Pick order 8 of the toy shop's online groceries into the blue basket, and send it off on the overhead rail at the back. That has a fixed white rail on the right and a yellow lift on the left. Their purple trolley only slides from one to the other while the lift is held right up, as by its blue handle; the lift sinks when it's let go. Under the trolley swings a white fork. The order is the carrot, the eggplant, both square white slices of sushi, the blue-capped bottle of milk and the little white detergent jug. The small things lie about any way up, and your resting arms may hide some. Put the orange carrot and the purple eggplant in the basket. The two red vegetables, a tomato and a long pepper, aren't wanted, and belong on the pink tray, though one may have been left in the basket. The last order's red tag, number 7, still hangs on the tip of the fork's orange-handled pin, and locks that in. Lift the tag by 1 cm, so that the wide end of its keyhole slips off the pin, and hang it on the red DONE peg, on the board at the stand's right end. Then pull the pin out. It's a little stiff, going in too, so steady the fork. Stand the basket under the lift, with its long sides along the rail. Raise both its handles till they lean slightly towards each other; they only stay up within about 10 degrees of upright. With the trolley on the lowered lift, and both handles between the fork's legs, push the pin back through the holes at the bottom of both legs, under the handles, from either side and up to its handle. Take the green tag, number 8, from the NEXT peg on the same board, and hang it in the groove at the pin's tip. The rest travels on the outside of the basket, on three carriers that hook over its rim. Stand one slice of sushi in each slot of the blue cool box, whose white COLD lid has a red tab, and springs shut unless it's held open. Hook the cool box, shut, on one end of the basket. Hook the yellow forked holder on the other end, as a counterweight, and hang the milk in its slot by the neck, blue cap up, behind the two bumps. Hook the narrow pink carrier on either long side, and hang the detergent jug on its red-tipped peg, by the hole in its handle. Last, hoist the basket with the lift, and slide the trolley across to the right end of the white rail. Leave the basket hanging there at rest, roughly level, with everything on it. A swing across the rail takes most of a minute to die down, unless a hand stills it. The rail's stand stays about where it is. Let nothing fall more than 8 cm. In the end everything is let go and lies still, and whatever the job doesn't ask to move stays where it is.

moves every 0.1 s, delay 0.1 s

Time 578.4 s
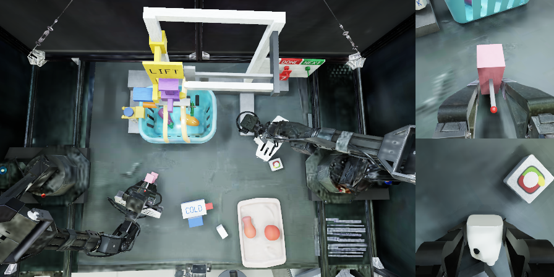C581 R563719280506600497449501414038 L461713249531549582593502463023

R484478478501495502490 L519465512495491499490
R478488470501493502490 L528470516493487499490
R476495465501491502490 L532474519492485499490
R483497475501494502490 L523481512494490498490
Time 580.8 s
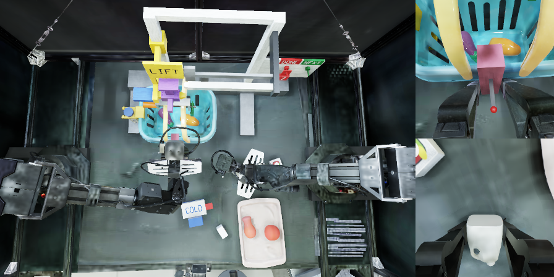C581 R543721254499600501468501405038 L483696277498565576600503501023

R506503499 L503491502
R506502498 L503492501
R506502498 L503492501
R506502498 L503492501
R505502498 L503492501
R505502498 L503491501
R504502499 L503492501
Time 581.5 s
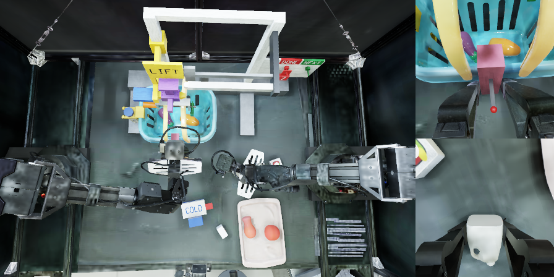C581 R544721254500600501468501405038 L484695277498564576600502500023

R504502499 L502494501
R504501499 L502496500
R504501499 L501498500
R504501499 L502499500
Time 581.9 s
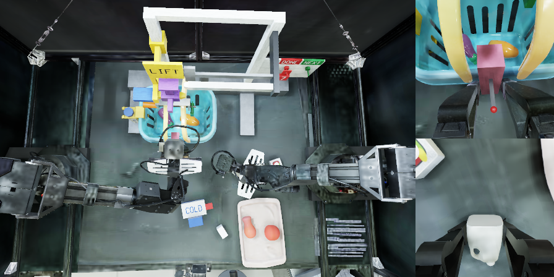C581 R544721254500600501468501405038 L484694277499564576600501500023

R504501499
R503502499
R502501499
R502500499
R502501499
L502498500
R502501499 L501499500
R502501499
R502501499
R502501499
hold
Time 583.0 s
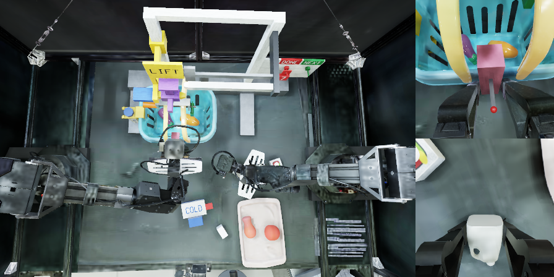C581 R544722254500600501468501405038 L484694277499564576600501500023

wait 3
R500500500500500500516 L500502499499500499490
R500500500500500500516 L500505499498500498490
R500500501500500500514 L500507499
L498509500
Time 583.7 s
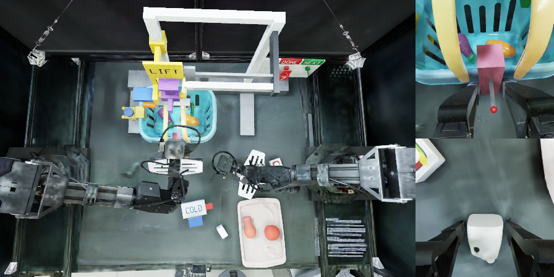C581 R545722254501600501468501405052 L485694277502566576600499499023

L495511501502499501490
L495512501504499502490
R500493500 L495513502506499502490
R500485500 L494515501508500503490
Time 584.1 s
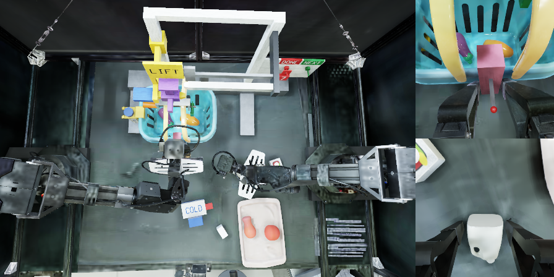C581 R545722254501600501468502405052 L486695277502564577600496500023

R499472500 L494516501509500503490
R497462500 L494517501510500504490
R501467505495508499500 L494514501507500504490
R508475509491516495500 L494511499504500504490
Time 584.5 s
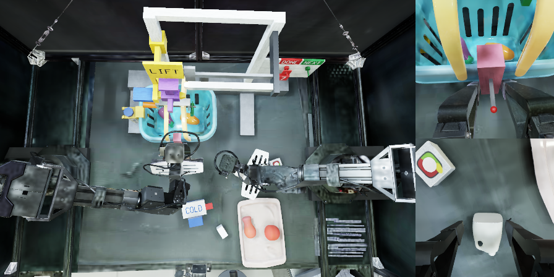C581 R547713253504600500466501406052 L485697278501556583600497501023

R515486516487524491507 L494509498502500503490
R517492518486526489507 L495508498501501503490
R517495517486527489500 L495508497501501503490
R518498516486526488500 L495508497501501503490
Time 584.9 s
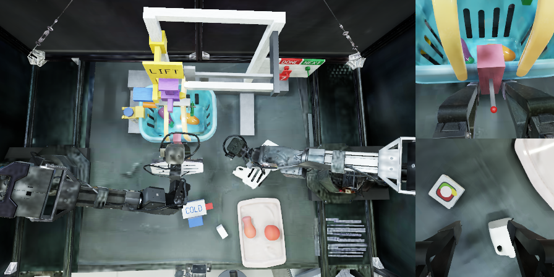C581 R555711258516597482440495420059 L485698278501555583600497501023

R520499516485526488500 L495508497
R521500516485527487500 L495508498
R523500515485527487500 L495508497
R524501514485527486500 L495508498
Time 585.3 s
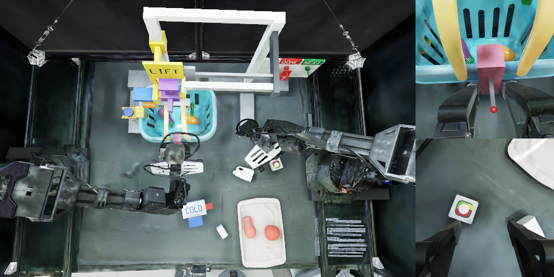C581 R562711263521589460417495444059 L485698278501555583600497501023

R521501512487523488500 L495508497501501503490
R518501511488520490500 L495508498
R511500506492512494500 L496507498
R505499502496506497500 L496506498
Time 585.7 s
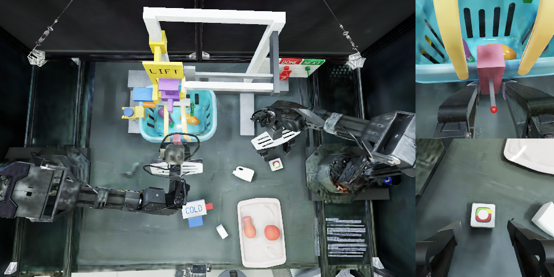C581 R569711267520580444406500466059 L485698278501555583600498500023

L496506498
L497505498
L497505498
L496506498
L497505498
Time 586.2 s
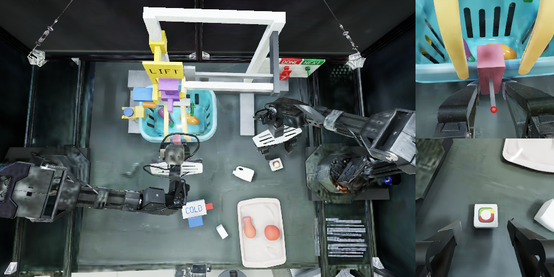C581 R569711267520580443406500467059 L485698278501555583600498500023

L497505498
L497506498
L497505498
L497505498
L497505498
L497506498
L497505498
L497504499
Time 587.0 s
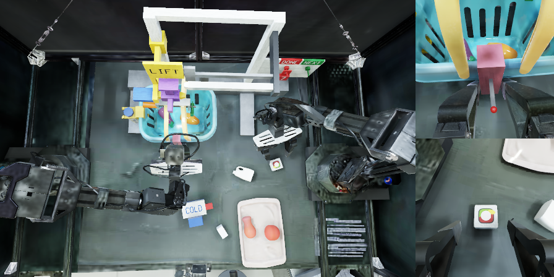C581 R569711267520579443406500467059 L484699278501555584600499500023

L498502500
L499502500
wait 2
L500503499
L500505499
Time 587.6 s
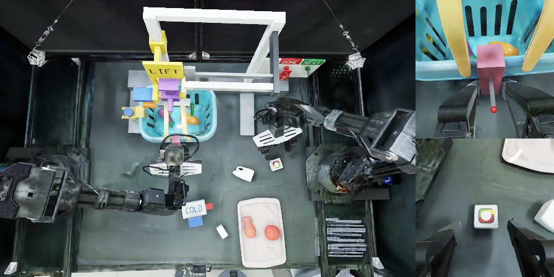C581 R569711267520579443406500467059 L484699278500555584600499500023

L500503499500500500514
L500502500500500500509
L499502500500500501507
hold
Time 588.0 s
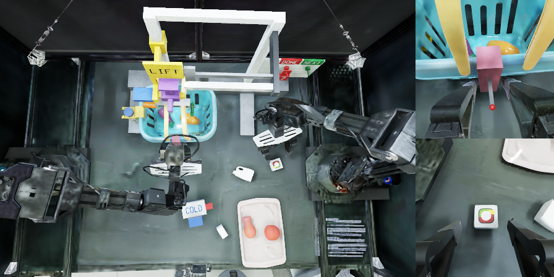C581 R569711267520579443406500467059 L484700278500555584600499500032

hold
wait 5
L499496494
L500492487
L501484477499500499500
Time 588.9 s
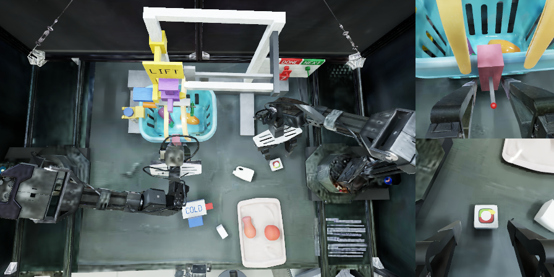C581 R569711267520579443406500467059 L483700276499554584600501500031

L503476469
L511468461490497495500
L518461455481494492500
L525466453473491490516
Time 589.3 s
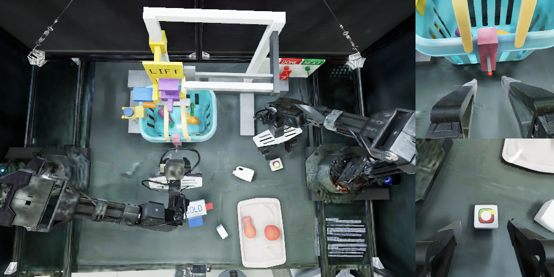C581 R569711267520579443406500467059 L486694264498561579600500503031

L528472453469489489516
L529482453468489489510
L530488453468489489500
L530496456468489490500
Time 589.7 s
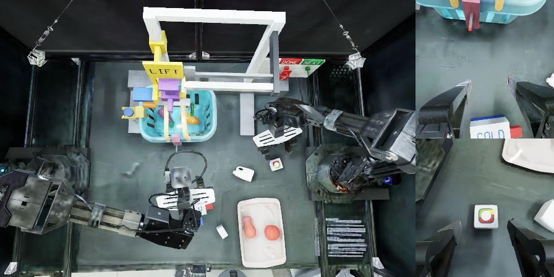C581 R569711267520579443406500467059 L494688247498585552598492517047

L531499456468488490500
L532503455468488489500
L532505455468488489500
L533509454467488489500
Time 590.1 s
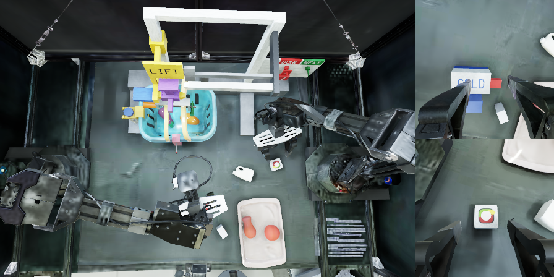C581 R569711267520579443406500467059 L503691231503598518594491533047

L533512455467488489500
L534517456468488489500
L533523457469488490500
L526525465474490493500
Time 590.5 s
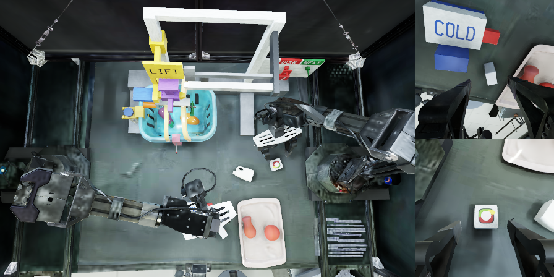C581 R569711267520579443406500467059 L512698217514598486589494545047

L521524474479492494500
L514512487488494496500
L509503497494496497500
L507495501497497498500
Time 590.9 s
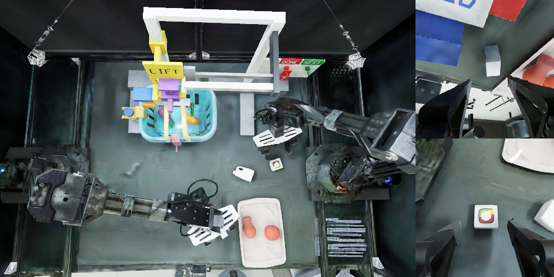C581 R569711267520579443406500467059 L518707207521592468585499552047

L505495503498498498500
L505495504498498499500
L505494503498498499500
L505494504
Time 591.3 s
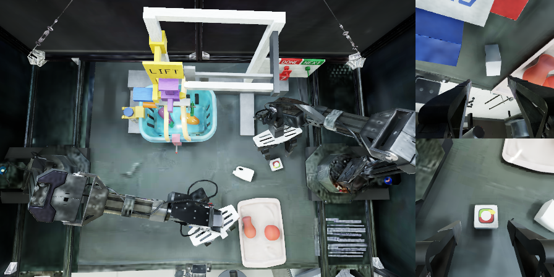C581 R569711267520579443406500467059 L518707207521592467585500553047

L506493504499498498500
L506493504499498498500
L506494504
L505494503
L505493503499498498500
L505493503
L505494503
L505494503498498498500
L505493503498498498500
L505493503
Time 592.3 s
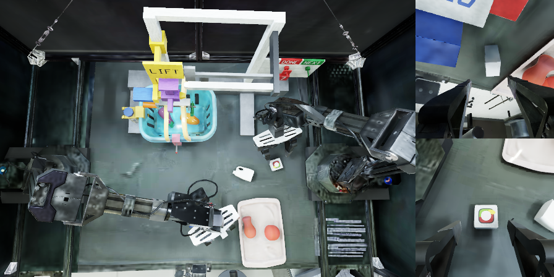C581 R569711267520579443406500467059 L518707207521592467585499553047

L504494503
L504493502
L504494502
R501509495 L506504501499499500500
R502515492 L508512499
R502516491 L509514498
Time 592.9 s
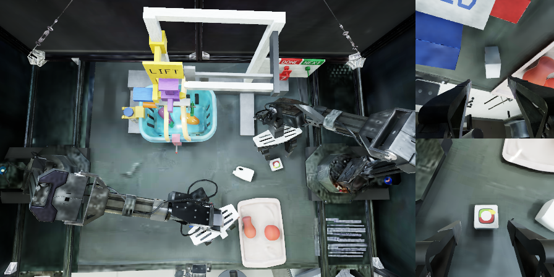C581 R569713266520580443405501468059 L518710207520592467585501553047

R502513490 L510510497
R503511490 L510507495
R502510491 L510504495
R502509492 L509503495
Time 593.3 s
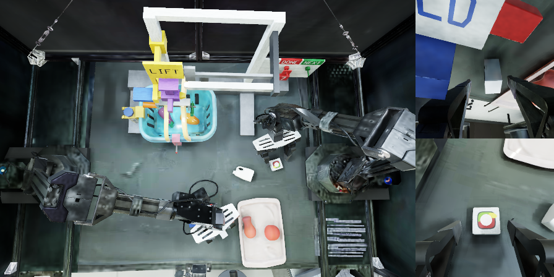C581 R570717264520580443405501469059 L519716207519593468584501554047

R502507494 L509499495
R502506494 L508499495
R502506494 L508500493
R502506493 L507500492
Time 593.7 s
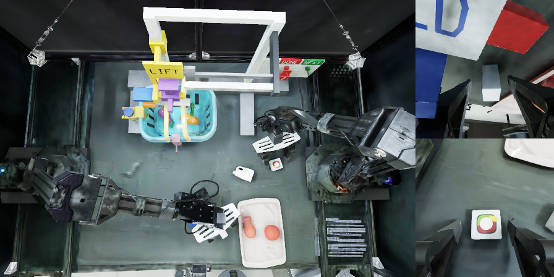C581 R570720263520580443405501469059 L520719207520593468584501554047

R501505494 L507498492
R501503496 L506495494
R501501497 L506494495
R501500497 L506493495
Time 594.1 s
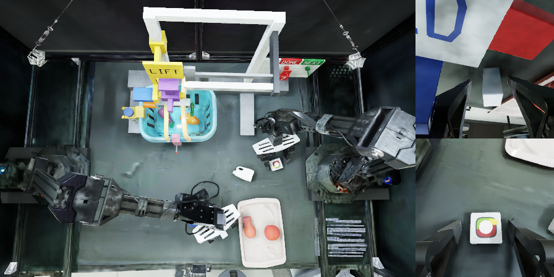C581 R571721262520580443405501469059 L520720206520593468584501554047

R501500498 L505493495
R501500498 L506493496
R501500498 L506492496
L506492496
R501500498 L505492495
L506492496
L505492495
R501500498 L505492496
L506492496
L505492495
L505493496
L505493496
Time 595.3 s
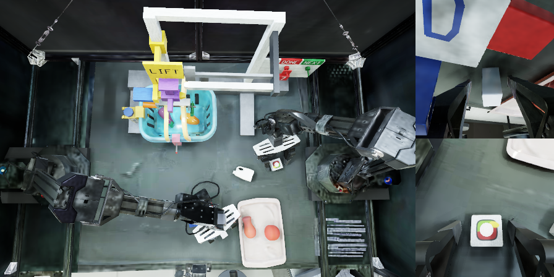C581 R571721261520579443405501468059 L520720206520592468584501554047

L505492496
L505492496
L505492495
L505493496
L505493497
L505492496
L505492496
L505492496
L506492496
L506492496
L505492497
L505492496
L506492496
L505493497
L505493496
L506491495
L505492497
L505492496
L505492496
L505493496
L505493497
L505493496
L506491495
L507488494498500498500
L508487493498500497500
L507488492498501497500
L507489493498500497500
L507490494498500498500
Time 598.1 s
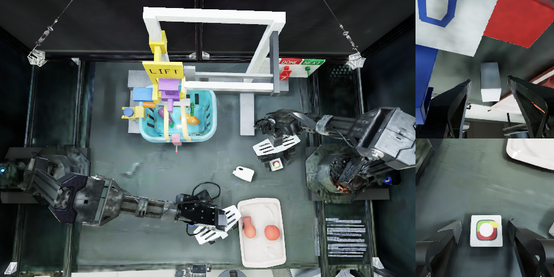C581 R571721261520579443405501467059 L521719205520592467584501554047

L506491496
L506492496
L505492496
L505492497
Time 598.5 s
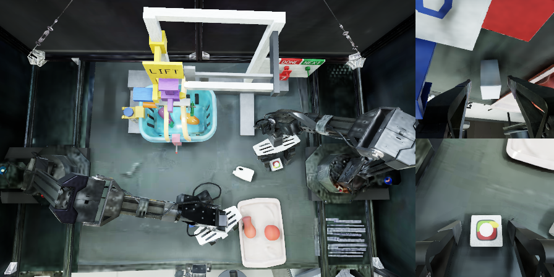C581 R571721261520579443405501467059 L522718205520592466584501554047

L505492497
L505492496
L505492496
L505492497
L505492497
L505492496
L505492496
L505492497
L505492496
L505492497
R500501500500500500460 L505492497499500498460
R500501500500500500460 L505492496499500498460
R500500500500501500460 L505492496499500497466
R500500500500501500465 L505492496498500497480
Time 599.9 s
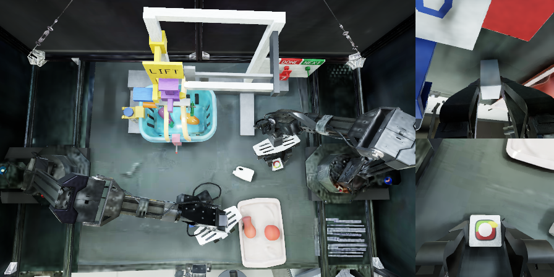C581 R571721261520580443405501468036 L522718205520592466584501554020

R500500500500500500465 L505492496499500498480
R500500500500500500465 L504493497499500498480
L504493497
L504492496
L503493496
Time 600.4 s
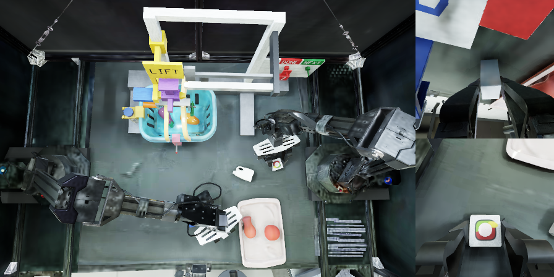C581 R571721261520579443405501468036 L522718205521592466584501554020

L504493497
L503493497
L503493496
L503493497
L503493497
L503493496
L503493496
L503493496
L503493496
L503493496
L503493497
L503494497
L503494498
L503494499
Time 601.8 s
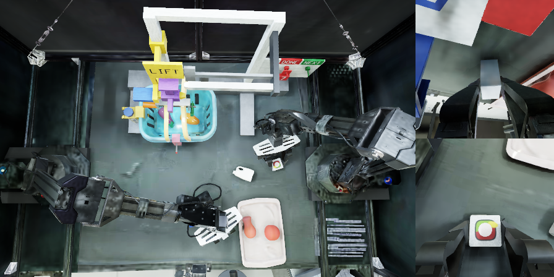C581 R571721261520579443405501468036 L522718204521592466585500553020

L503494499
L503494499
L502494499
L502495500
L501496500
L501496500
L501496500
L501496500
L501496500
L501496500
L501496500
L501496500
L501498499
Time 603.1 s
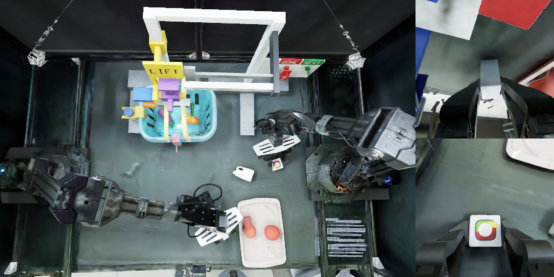C581 R571721261520579443405501468036 L523717204522591466584500554020

hold
hold
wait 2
R500493500 L499493501
R500485500 L499486501
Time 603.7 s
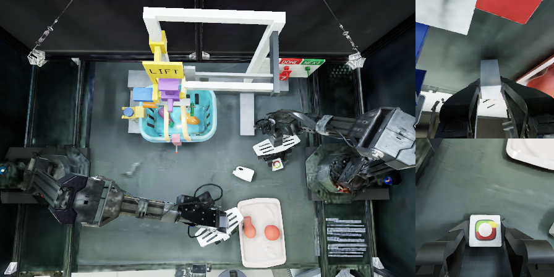C581 R571721261520579443405500468036 L523716204522591466584500553020

R497476500504496500490 L496472498499500501490
R495471500509493500490 L491463494498501502490
R488476500517485502490 L476458491495504505490
R483484501522480504490 L462457489492507507490
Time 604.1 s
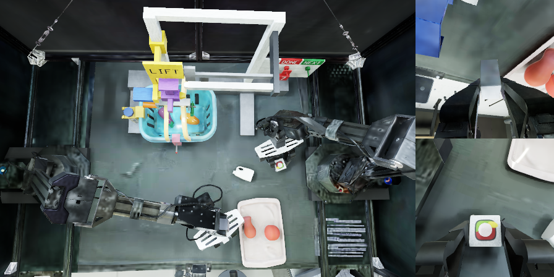C581 R571712260525584452408504460036 L520705202520591463586503552020

R479490501525477505490 L450462498490510510490
R477492501526477506490 L443469509489511512490
R475492501527478508490 L442475523489510514490
R472491501527479510490 L445479534489508514490
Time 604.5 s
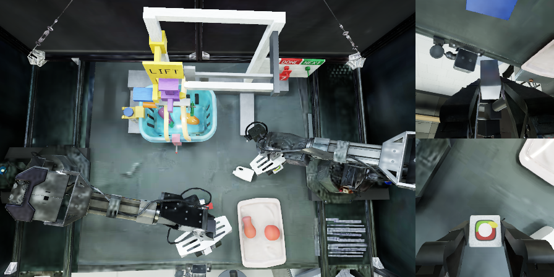C581 R566710260529595486422515439036 L502690201504586450591517537020

R470491500527480513490 L447485542490507514490
R468491499526481515490 L448489545490508513490
R466491498526481517490 L452496549490507512490
R465491497525481519490 L457500552491506512490
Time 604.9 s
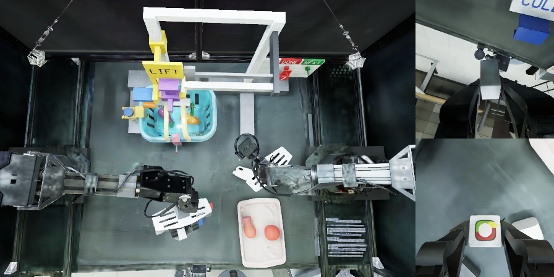C581 R557708259514597522435526429036 L485683216489579440592531523020

R465492495523482520490 L466505547493504511490
R465493494522482522490 L472509540495503510490
R463494494519481524490 L482508523497501507490
R461496492517480525490 L490508510498500505490
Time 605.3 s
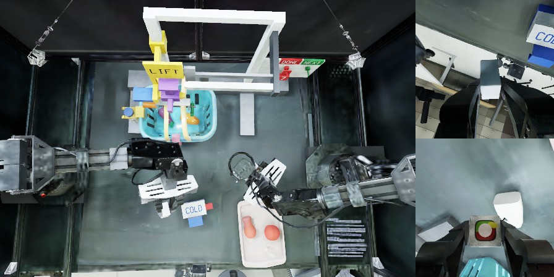C581 R545706257482587546443529423036 L476683229480574436591539517020

R456499491513480526490 L494508503499500504490
R453501488510480526490 L495508501499500504490
R447505485503479526490 L495508500499499504490
R442509483498478526490 L495508501500499504490
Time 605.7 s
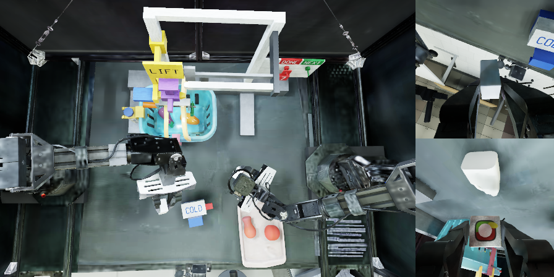C581 R532705254450572548450522416036 L476682230480574436591539516020

R447517484493480519490 L495508501500499504490
R453523488491483513490 L496507500499499504490
R470528493495489506490 L496508501499499504490
R483527497499494503490 L496508501499499504490
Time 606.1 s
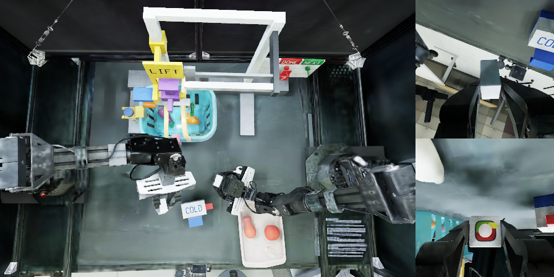C581 R515713249426562528466503406036 L475682230480574436591539516020

R490521498501497502490 L497508501500499504490
R492515500 L496508501500499504490
R493508500 L496508501500499504490
R493502501 L496508501499499504490
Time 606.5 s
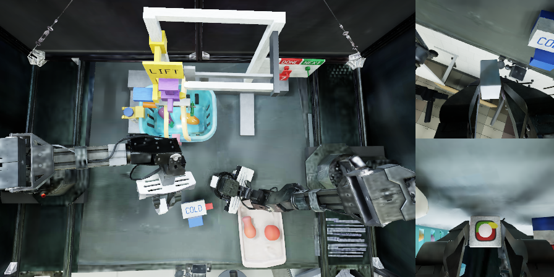C581 R514720248426561526470504405036 L475683230480574436591539516020

R494499501 L497508501499499504490
R494499501 L496508501499499504490
R494499501 L496508501499499504490
R494499501 L496508501500499504490
R494499501 L496508500500499504490
R494499501 L496508501500499504490
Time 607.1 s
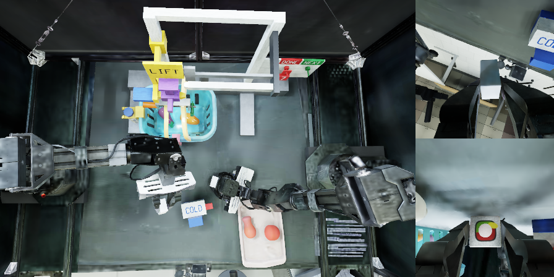C581 R514720248425561526470504405036 L475683230480574436591539516020

R496499501 L496508501499499504490
R497499502 L496508501499499504490
R498499501 L497508501500499504490
L497508501500499504490
